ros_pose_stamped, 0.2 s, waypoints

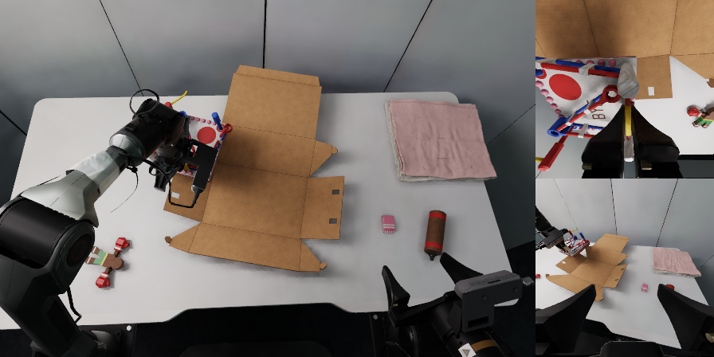R 106 -268 262, 86 17 -47, 19 -98 -2, 100. L 376 167 122, 14 7 -99, -95 29 -12, 7. Camera 6 3 859, 41 -5 -91, -4 -100 3
right_pose: {position: {x: 0.1060, y: -0.2675, z: 0.2622}, orientation: {x: -0.855, y: -0.075, z: -0.510, w: 0.057}}
right_gripper: {position: 0.0998}
left_pose: {position: {x: 0.3763, y: 0.1670, z: 0.1216}, orientation: {x: -0.594, y: 0.801, z: -0.015, w: 0.079}}
left_gripper: {position: 0.0070}

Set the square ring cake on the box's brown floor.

left_pose: {position: {x: 0.3691, y: 0.1244, z: 0.1309}, orientation: {x: -0.608, y: 0.789, z: -0.033, w: 0.076}}
left_gripper: {position: 0.0000}
